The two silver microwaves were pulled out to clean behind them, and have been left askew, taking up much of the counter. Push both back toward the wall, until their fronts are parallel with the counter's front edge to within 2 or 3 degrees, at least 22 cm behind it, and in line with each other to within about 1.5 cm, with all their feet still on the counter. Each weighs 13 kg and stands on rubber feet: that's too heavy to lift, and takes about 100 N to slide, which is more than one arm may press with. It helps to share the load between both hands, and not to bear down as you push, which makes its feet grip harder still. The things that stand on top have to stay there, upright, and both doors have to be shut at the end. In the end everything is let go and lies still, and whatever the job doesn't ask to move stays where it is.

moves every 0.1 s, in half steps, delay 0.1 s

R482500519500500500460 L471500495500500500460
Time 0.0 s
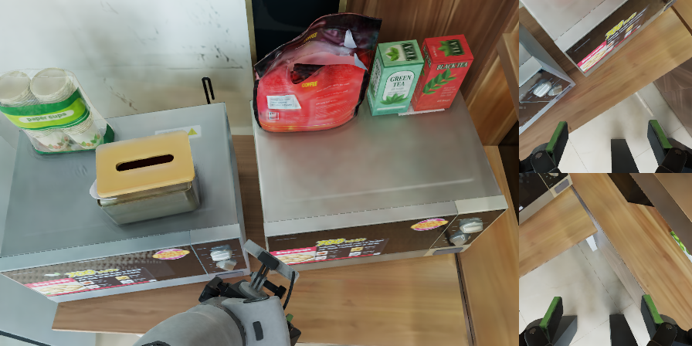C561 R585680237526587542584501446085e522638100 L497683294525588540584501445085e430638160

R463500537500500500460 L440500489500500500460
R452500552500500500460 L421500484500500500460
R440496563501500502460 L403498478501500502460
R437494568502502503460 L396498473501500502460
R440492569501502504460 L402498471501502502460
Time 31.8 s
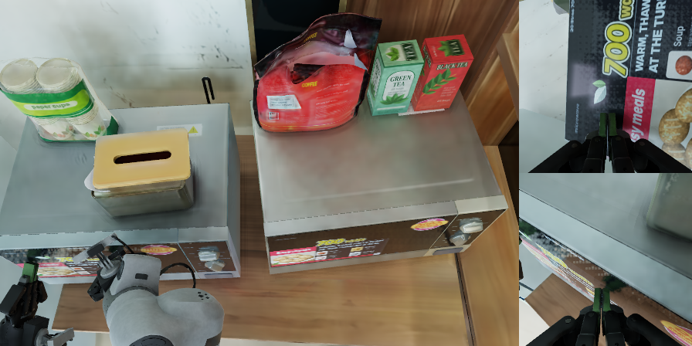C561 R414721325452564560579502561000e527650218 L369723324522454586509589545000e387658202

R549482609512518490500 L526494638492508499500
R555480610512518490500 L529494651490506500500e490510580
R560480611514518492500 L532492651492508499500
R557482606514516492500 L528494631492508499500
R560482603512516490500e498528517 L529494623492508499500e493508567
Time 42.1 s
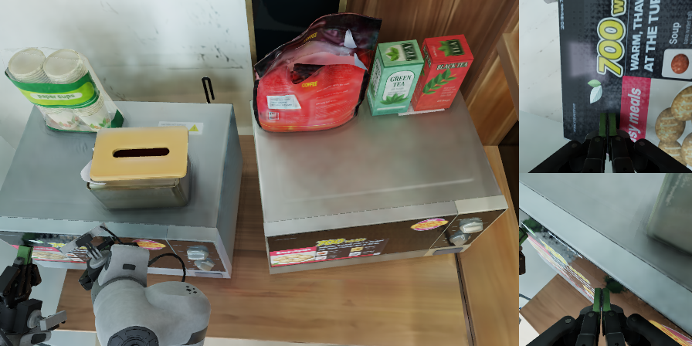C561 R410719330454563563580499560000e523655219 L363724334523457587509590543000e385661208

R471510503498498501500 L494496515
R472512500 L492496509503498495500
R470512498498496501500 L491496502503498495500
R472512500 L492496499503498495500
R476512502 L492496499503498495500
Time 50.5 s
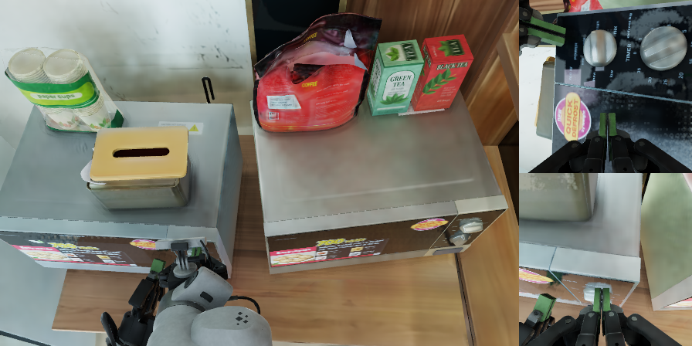C561 R460712325492566575599500511000e535627199 L437729327532461587514592536000e388654210

R504502515 L507508525
R520498528502502499500 L510504535
R535494541503504498500 L515500547500500503500
R547492552505508496500 L518498557
R559488568507510497500 L521494568501502502500
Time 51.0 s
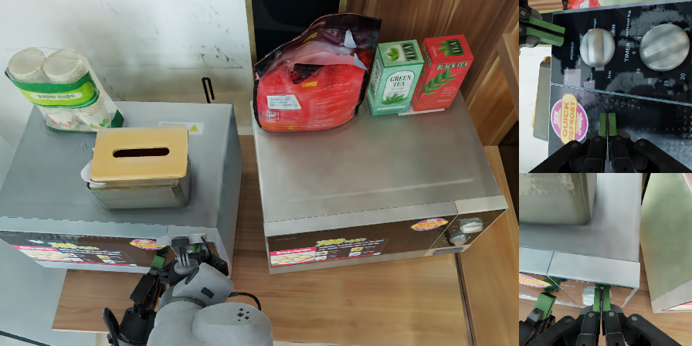C561 R461712327492566575599499511000e535628200 L438729329532461587513592536000e388654212

R568488576509510495500 L523492577
R575486584509512495500 L528490586
R578486591509512495500 L530490592
R580484597509512495500 L532488597
R582484603509512495500 L536488602
R586484608509512495500 L537488607
R586484611509510495500 L538488608
R583486610509510495500 L538488611503502500500
R587486615509510495500e513534546 L540488614e491530584
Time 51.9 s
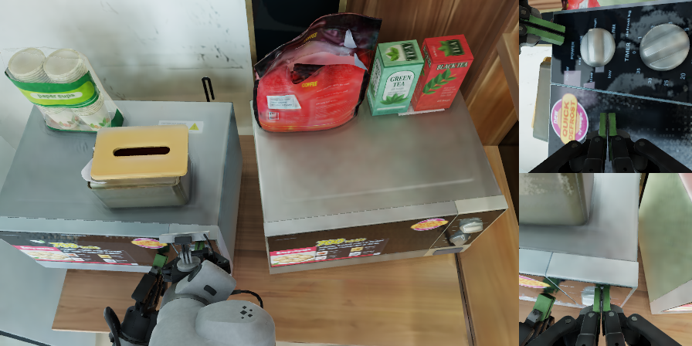C561 R462712328492566575599500511000e536628200 L438729330531461587513592536000e388655212

R586486613509510495500 L541488616e491530584
R587486615509510495500 L546488612e492528586
R586486611509510495500e512532544 L544486613e492528586
R590484612509510495500e515532544 L548488611
R594486614510510497500 L552486622e493528597
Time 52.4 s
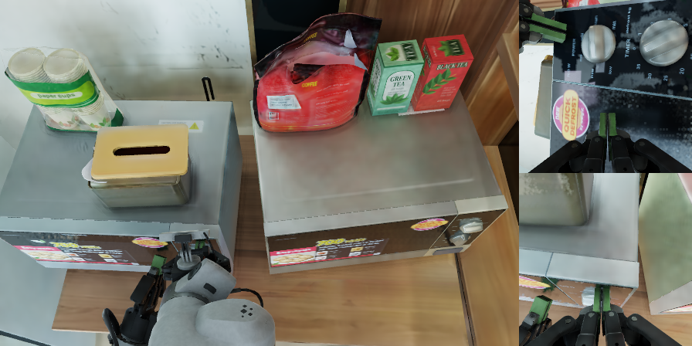C561 R462712328492566575599499511000e536628200 L437729329530461587513592536000e387655210

R500500500500500500500 L500500500500500500500
R500500500 L500500500
R498502494 L509500505
L513500507
R503502498 L509502505
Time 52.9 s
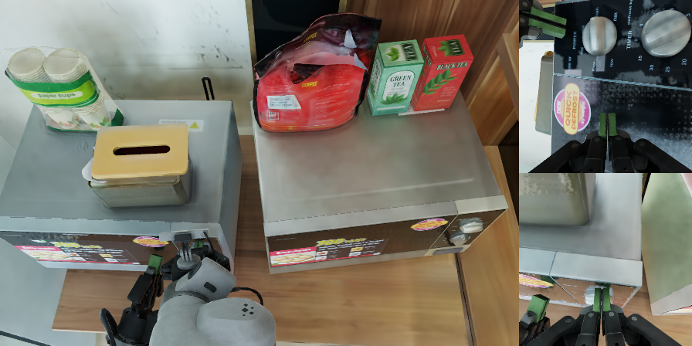C561 R461712329492566575599500511000e536628201 L436729329529461588512592537000e387656209

R503502498 L509502505
R503502498 L508502504
R503502498 L508502504
R503502498 L507502505
R503502498 L505502503
L505502503
L502502503
hold
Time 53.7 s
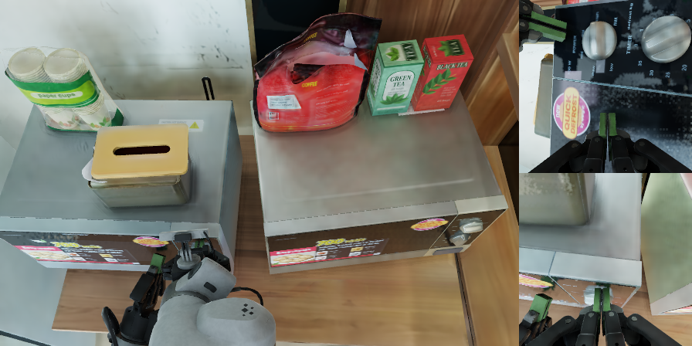C561 R462712329492566575599499511000e536628201 L437729330530461587513592537000e387657209

L497502502
L496502501
L496502501
hold
hold
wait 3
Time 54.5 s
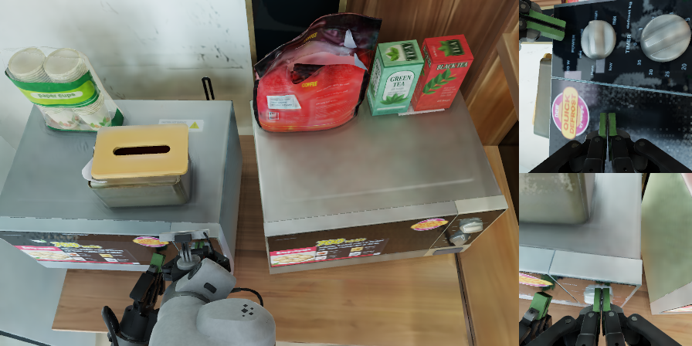C561 R462713328492566574599499511000e536628201 L437729330530461587513592537000e387657210

hold
R519496518503506498500 L512500521498504501500
R537494537506508498500 L524498542497510502500
R544490549507510497500 L528494554500510503500
R549486561507510497500 L531490567500512503500
R553486570509510495500 L534488575500512503500
R557484577509512495500 L536486584500512503500
R557484585509512495500 L538486590500512503500
R560484591510512497500 L541486596500512503500
R559482596510512497500 L542486600500510503500
R558482602510512497500 L544486603500510503500
R558482607510512497500 L546486609501510502500
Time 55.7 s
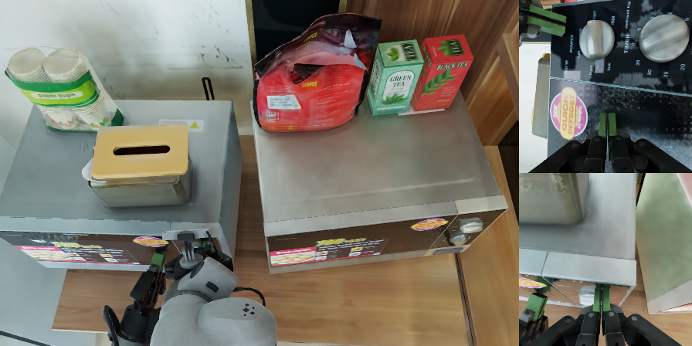C561 R463713329494567574600499509000e536628201 L437729331530462587513592536000e387657210

R558482610510510497500 L543486611501510502500
R558484610510508497500 L537486614501508502500
R555484610510506497500 L538486615501508502500
R555486610510506497500 L538484615501506502500
R555486610510504497500 L533484617
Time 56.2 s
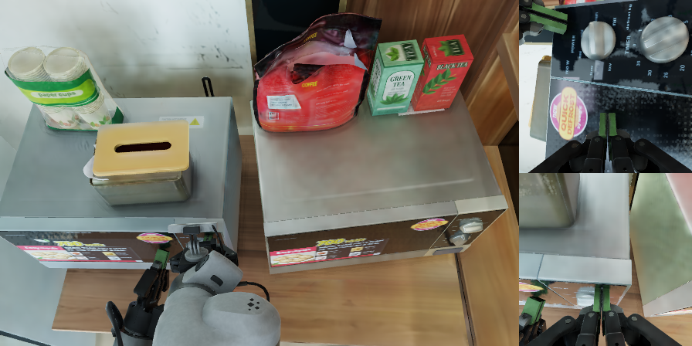C561 R466712332496567575600498507000e536629202 L439729333530462587514593535000e387657213

R551486602512504498500 L524484614
R546488596510504500500 L522484608
R500500500500500500500 L500500500500500500500
R500500500 L500500500
L500498497
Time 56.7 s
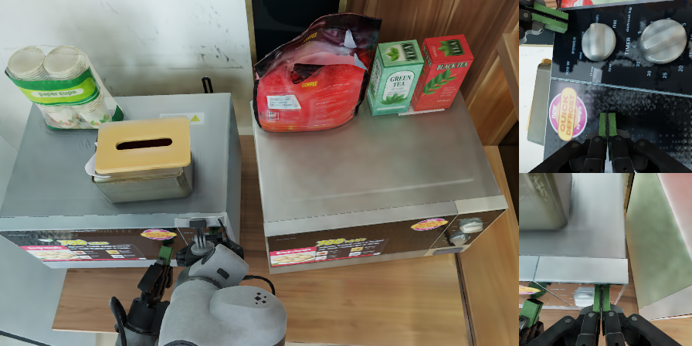C561 R469712334497566575600498507000e537630203 L441729335531463587514593535000e387657215

L500498497
L500498497
R511496520504498502500 L505496516501500502500
R518494539505496503500 L510494535
R528490552507498502500 L510492548504500502500
R538488567508500501500 L512488562
R546486573510502500500 L513486571
R552484581512504498500 L513484580
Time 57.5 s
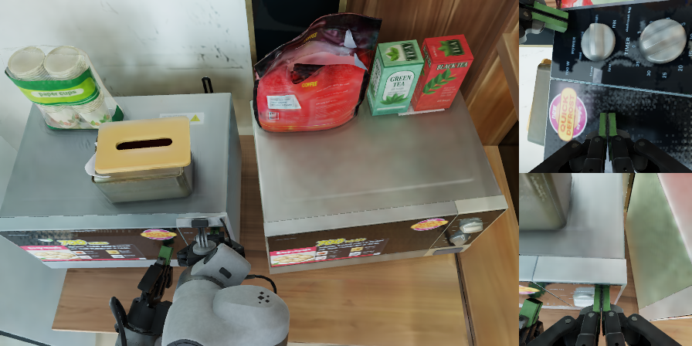C561 R469712335496567575600498507000e537630203 L441729335531463587513593535000e387657215

R558484589512504498500 L515484586
R562484596512504498500 L517484594
R564484602512502498500 L518484599
R569484609512502498500e513540548 L517484604
R568484614513502500500 L516484610504500499500
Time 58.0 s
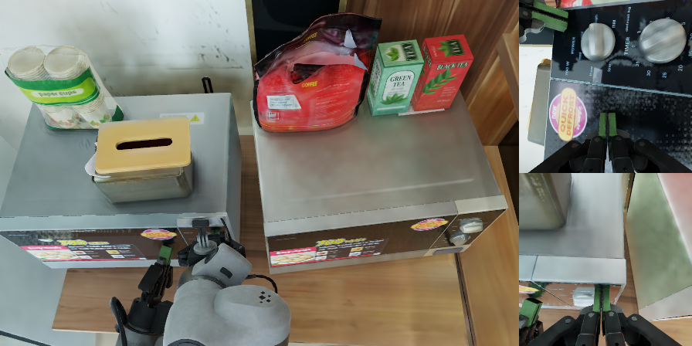C561 R469712335495567574600498508000e538630203 L441729335531463588513593535000e387657215

R565484617513504500500 L516484613
R568482623513504500500e512550557 L517482620e491540572
R567482628513504500500 L520480625e489542576
R566482627513504500500 L522476623507500499500e490542574
R567480628513504500500e510552561 L522474623507500499500e489542573
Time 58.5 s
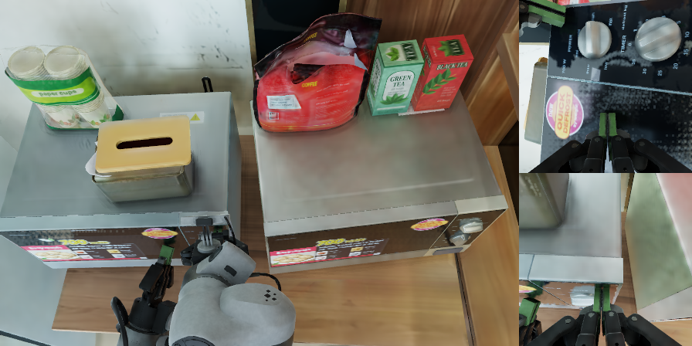C561 R471713335495567574600499509000e538630203 L441731335529464589513593533000e387657216

R564482628513504500500e509552559 L524466629510502500500e490542574
R561480628513504500500e509552559 L529464626511502501500
R500500500500500500500 L500500500500500500500
R500500500 L500500500
R495504494 L502488509
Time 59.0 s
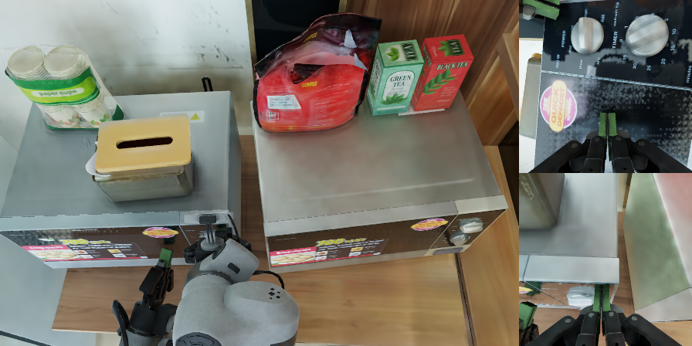C561 R472713336495567574600498508000e539630204 L440734334527467590513594531000e387657216

R496504495 L506484513
R496502495 L505488509
R498500497 L504492505
R498500497 L502492503
R498500497 L500492503
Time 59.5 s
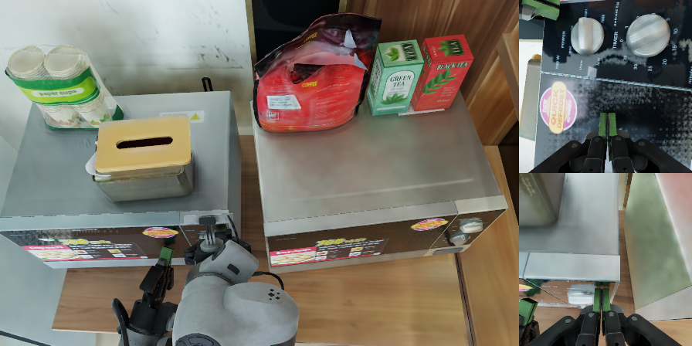C561 R472713336495568574600498509000e539630204 L440733335528466590513594531000e387657217

L500492503
L498494501
hold
hold
R503498500
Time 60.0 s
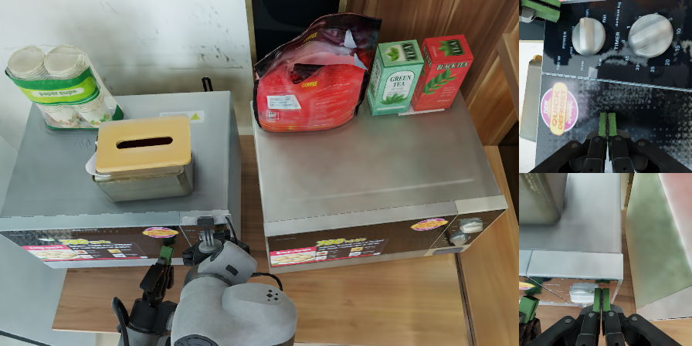C561 R471714335495568573600498509000e539630204 L440733336529466590513594532000e387657217

hold
R484494490502498503500 L507482505506504501500
R467492478505496503500 L516466510512508503500
R469492484505496503500 L516466510512508503500
R479496496 L510468510511508501500
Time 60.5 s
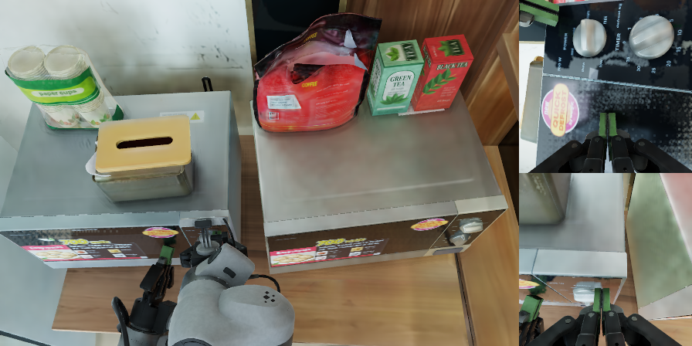C561 R469713334494567574600499509000e538630203 L441732336530465589512594533000e387657217

R492498509 L506474511508506501500
R500500516 L506476511508504501500
R499498518 L506476511507504499500
R495498519 L506478511507504499500
R492498522 L506478513507504499500
